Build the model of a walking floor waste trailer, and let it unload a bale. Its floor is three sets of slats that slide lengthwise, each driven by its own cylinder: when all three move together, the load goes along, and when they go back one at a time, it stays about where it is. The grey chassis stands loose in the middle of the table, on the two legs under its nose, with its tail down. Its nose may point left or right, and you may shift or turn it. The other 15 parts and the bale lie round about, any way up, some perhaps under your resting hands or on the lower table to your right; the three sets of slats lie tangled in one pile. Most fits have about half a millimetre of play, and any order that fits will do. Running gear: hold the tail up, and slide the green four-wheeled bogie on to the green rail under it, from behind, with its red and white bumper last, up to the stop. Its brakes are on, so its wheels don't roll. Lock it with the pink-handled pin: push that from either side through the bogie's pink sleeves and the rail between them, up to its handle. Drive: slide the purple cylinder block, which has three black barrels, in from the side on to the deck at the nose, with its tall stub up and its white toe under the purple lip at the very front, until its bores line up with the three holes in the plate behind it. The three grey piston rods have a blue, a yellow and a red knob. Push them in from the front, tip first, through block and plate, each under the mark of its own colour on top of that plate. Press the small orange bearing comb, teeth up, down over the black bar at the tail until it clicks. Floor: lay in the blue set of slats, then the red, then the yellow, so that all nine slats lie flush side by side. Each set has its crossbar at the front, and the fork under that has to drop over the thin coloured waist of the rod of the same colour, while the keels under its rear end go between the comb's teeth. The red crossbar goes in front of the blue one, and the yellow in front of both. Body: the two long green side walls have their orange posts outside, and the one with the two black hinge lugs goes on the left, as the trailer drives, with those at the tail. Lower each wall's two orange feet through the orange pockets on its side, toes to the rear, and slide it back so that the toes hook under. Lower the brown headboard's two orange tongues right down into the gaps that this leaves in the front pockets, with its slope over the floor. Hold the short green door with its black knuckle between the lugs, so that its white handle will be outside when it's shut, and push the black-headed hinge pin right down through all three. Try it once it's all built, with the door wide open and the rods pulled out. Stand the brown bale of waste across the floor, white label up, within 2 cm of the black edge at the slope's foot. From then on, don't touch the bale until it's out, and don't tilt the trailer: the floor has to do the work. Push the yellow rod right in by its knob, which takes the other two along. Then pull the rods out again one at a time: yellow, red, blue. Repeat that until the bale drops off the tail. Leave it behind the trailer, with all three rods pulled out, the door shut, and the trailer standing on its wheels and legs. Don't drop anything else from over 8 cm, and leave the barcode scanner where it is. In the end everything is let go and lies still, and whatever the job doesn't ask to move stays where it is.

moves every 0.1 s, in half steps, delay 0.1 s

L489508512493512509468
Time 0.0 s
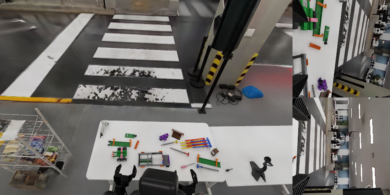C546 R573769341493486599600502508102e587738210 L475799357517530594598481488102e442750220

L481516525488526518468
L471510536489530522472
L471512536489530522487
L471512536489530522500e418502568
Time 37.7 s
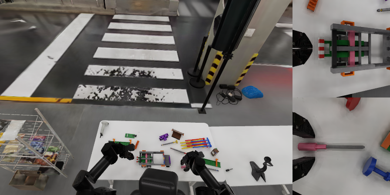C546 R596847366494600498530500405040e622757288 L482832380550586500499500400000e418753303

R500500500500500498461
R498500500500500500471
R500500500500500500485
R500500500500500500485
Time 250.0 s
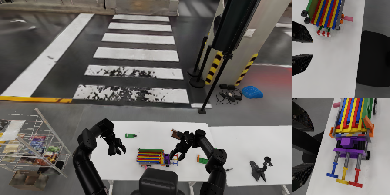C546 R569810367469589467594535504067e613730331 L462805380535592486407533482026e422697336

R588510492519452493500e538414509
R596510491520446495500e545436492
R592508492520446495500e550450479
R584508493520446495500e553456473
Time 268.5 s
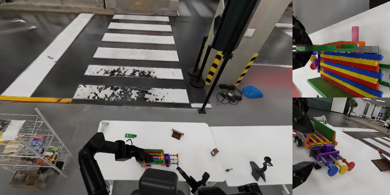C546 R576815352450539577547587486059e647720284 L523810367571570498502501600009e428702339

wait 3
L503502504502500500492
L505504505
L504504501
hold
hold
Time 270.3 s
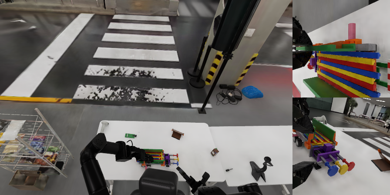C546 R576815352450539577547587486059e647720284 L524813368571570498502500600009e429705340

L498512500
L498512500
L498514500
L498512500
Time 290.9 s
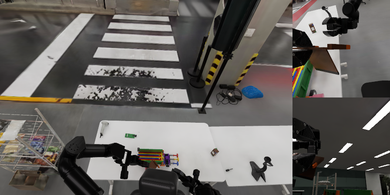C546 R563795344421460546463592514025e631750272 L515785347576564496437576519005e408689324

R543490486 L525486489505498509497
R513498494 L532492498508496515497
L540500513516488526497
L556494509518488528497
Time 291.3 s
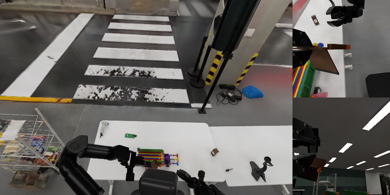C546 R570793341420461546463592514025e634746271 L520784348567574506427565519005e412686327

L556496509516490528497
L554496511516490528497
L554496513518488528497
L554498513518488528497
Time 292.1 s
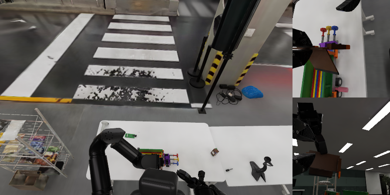C546 R570793341420461546463592514025e634746271 L539786356527590536404524513005e451682345

L529510538508494511497e540536511
L525524551508492515497
L538522559512492516497
L530522560510492517497
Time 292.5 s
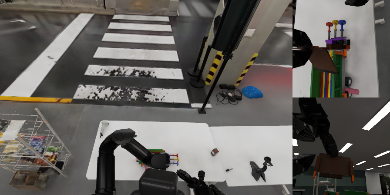C546 R570793341420461546463592514025e635746271 L545789365515589543401512509005e463688347

L524524555508492515497e521584507
L520524546505492509497e505600505
L518522532503494506497
L513514522503496504497
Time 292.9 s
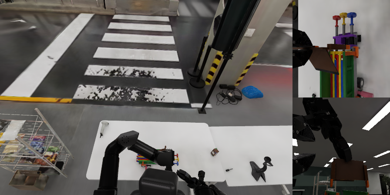C546 R570793341420461546463592514025e635746271 L549793376504587549400501505005e469701347

L510514511e503550495
L506520503e499544496
L502522502498498500497
L502516502
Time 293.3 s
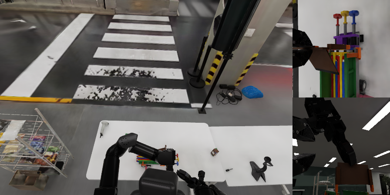C546 R570793341420461546463592514025e635746271 L551796379502587550400500504005e469710347

L504512501
L504514499500500502497e499538494
L504516501e497546492
L502514498
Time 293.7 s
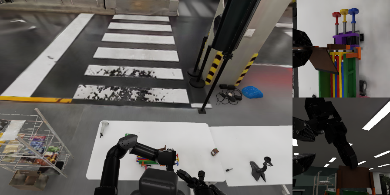C546 R570793341420461546463592514025e635746271 L551799379501587550400499504005e470713346

hold
hold
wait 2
L496504501
L492508501502498500497
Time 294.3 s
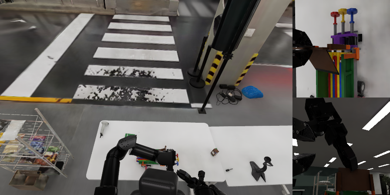C546 R570793341420461546463592514025e635746271 L551800379501587549400499503005e469717345

L490508501
L492512499e489528493
L494514501e487534492
L495516497
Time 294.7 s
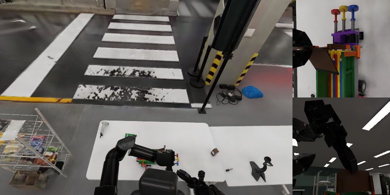C546 R570793341420461546463592514025e635746271 L549802380500586551400499502005e468719345

L497512496
L500500500
hold
hold
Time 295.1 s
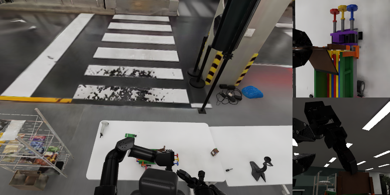C546 R570793341420461546463592514025e635746271 L549803380501586550400499502005e467721344

hold
hold
L500500498500500498497
L497500496497500496497
L497506496
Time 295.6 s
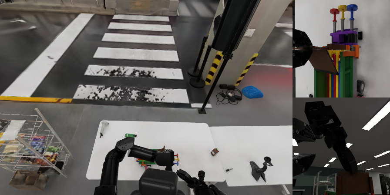C546 R570793341420461546463592514025e635746271 L549802380501587550400500502005e467721344

L497512496e489522493
L497518496e491528491
L500500500500500500497
L500500500
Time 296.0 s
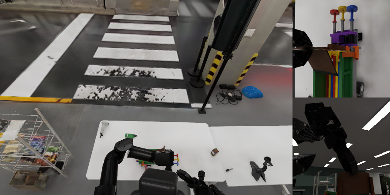C546 R570793341420461546463592514025e635746271 L549803380502587550400501503005e465724344

hold
hold
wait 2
L502496498498500498497
L499492496
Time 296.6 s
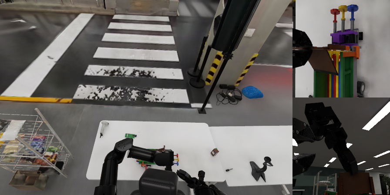C546 R570793341420461546463592514025e635746271 L549803380502586550400501502005e465724344

L499490496494502497497
L497492496490500497497
L498492502e490508497
L499494504e494510497
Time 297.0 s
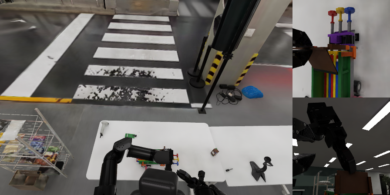C546 R570793341420461546463592514025e635746271 L549802379503589546400502503005e464723344

hold
hold
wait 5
L500504500502500502497
L500506502
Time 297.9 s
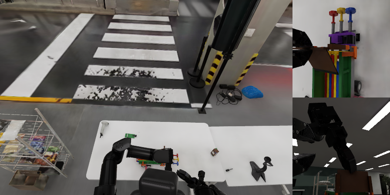C546 R570793341420461546463592514025e635746271 L549802379503589546400502502005e463725343

L500512500
L500512500
L498514498
L498516500e499522492
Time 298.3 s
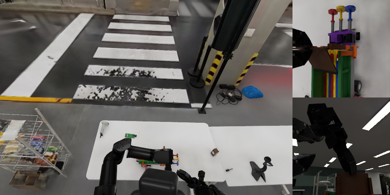C546 R570793341420461546463592514025e635746271 L549803379503589546400502502005e464726343

L498512500e499522492
L496512499
L498512500
L498510502
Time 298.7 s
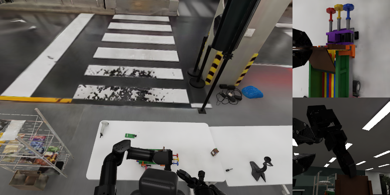C546 R570793341420461546463592514025e635746271 L548806379503589546400502502005e463728342

L498506500
hold
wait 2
L500508500
L500514500500500502497
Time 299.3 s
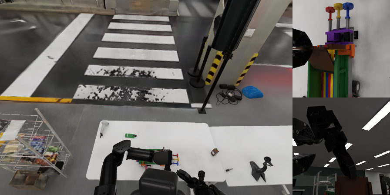C546 R570793341420461546463592514025e635746271 L548807379503589546400502502005e463729342

L500512500
L502512500
L502514500
L500512500
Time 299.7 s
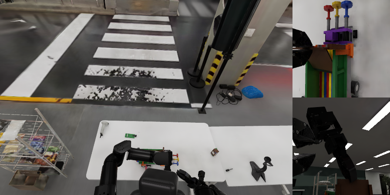C546 R570793341420461546463592514025e635746271 L548809379502589546400501502005e464730341

L500512500e501520492
L502514500e501522490
L500512500
L500510502
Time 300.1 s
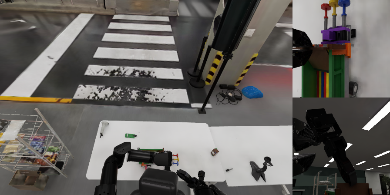C546 R570793341420461546463592514025e635746271 L548812379502589546400501502005e464733340

L502512502500502502497
L502510502
L500506500
L500500500
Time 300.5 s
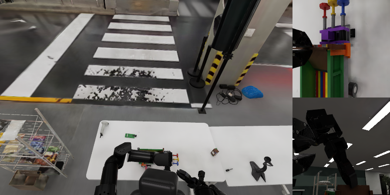C546 R570793341420461546463592514025e635746271 L548813380501589546400500503005e465733340

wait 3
L500500500500500500523
L500500500500500500523
L500500500500500500519
L500500500500500500507
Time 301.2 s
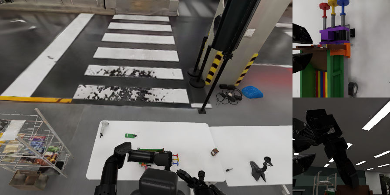C546 R570793341420461546463592514025e635746271 L548813380501589546400500503022e465733340

L500472486
L498444472e482496502
L475434493504500497500e456486506
L448440517506502497500
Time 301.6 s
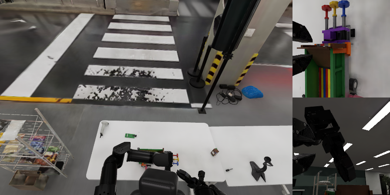C546 R570793341420461546463592514025e635746271 L547806377501588547400500503026e462732340

L432460537506502499500
L443474540506502499500
L443484540506502499500
L463488527
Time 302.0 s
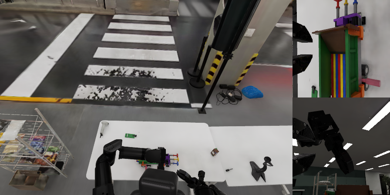C546 R570793341420461546463592514025e635746271 L535799384502586550400500504026e450727341

L461498527504500499500
L454506532506502499500
L435512543506500501500
L461508525
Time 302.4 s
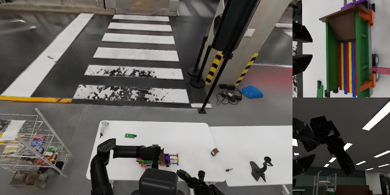C546 R570793341420461546463592514025e635746271 L526799390503584553400501505026e442725340

L461510525504500499500
L452516533506502499500
L435524541
L461516525
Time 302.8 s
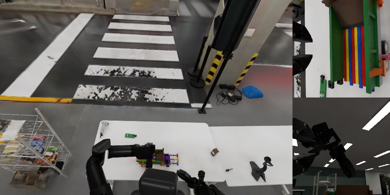C546 R570793341420461546463592514025e635746271 L517802397504583556400501506026e435724338

L459514528504500501500
L452518533506502499500
L433524541506500501500
L457514526
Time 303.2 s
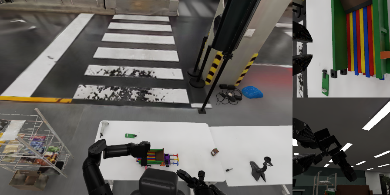C546 R570793341420461546463592514025e635746271 L508806403505581558400501507026e430723336

L459514526504500501500
L452518535
L433524541504500501500
L457514528
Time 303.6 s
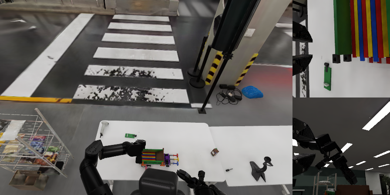C546 R570793341420461546463592514025e635746271 L499809409506579561400501508026e426723334

L457516526504500501500
L452520533506500499500
L433528539506498501500
L457520524
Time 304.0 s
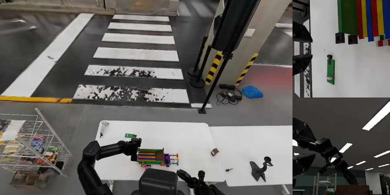C546 R570793341420461546463592514025e635746271 L490812416506577564400501509026e423723333

L461522523502500500500
L456530530504502499500
L436540535
L456528520502498502500
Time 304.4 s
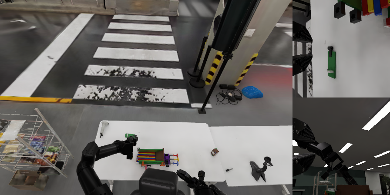C546 R570793341420461546463592514025e635746271 L481817422507575566401501510026e422724332

L463530521504500501500
L461542525
L449548527502500502500
L466532521
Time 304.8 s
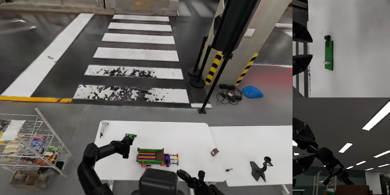C546 R570793341420461546463592514025e635746271 L473824427508573568401500511026e423726331

L472530516502498500500
L478526515504500499500
L475528511
L481524509
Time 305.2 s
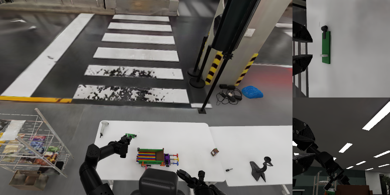C546 R570793341420461546463592514025e635746271 L467829431508572569401500511026e425729331

L487518510
L489514508
L491512505502500500500
L491512505
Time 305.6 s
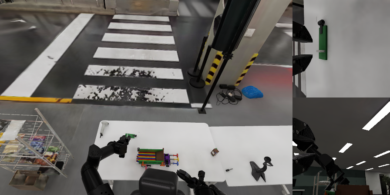C546 R570793341420461546463592514025e635746271 L465832433508572569401500511026e427731331

L490514503
L493512505
L496508503
L500504500
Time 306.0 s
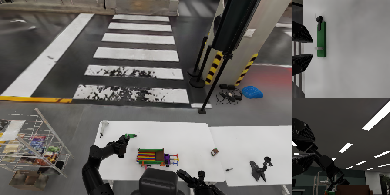C546 R570793341420461546463592514025e635746271 L463834434508571570401500511026e428733331

hold
hold
hold
hold
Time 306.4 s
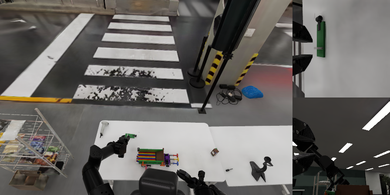C546 R570793341420461546463592514025e635746271 L463835434508571570401500511026e429733331

hold
L502516514
L503526524
L501528522
L493522519500500502500
L494518517
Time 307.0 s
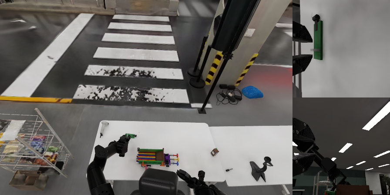C546 R570793341420461546463592514025e635746271 L464839438509571570401500512026e436737333

L496516513
L495510507
L495508505
L497510508
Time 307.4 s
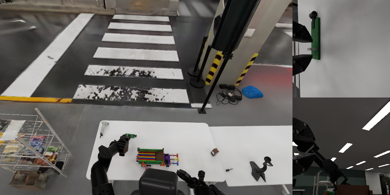C546 R570793341420461546463592514025e635746271 L464841440508571570401500512026e442739333

L501512510
L497512508
L493508505
L494504503
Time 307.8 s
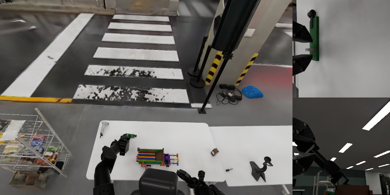C546 R570793341420461546463592514025e635746271 L464843442509571570401500512026e448741333

hold
hold
hold
hold
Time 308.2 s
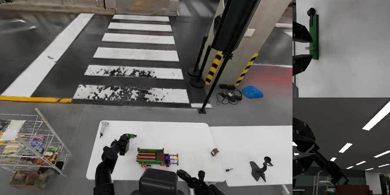C546 R570793341420461546463592514025e635746271 L464843443508571570401500512026e449742333

L500502498500500500475
L500502498500500500475
L498500500500500500483
L496500501500498500495
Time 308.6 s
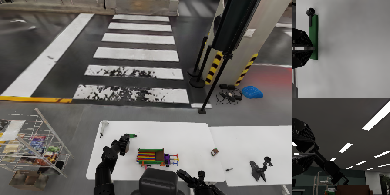C546 R570793341420461546463592514025e635746271 L464844442508571570401500512006e449742333

L498500500500498500495
L500500500500500500495
hold
hold
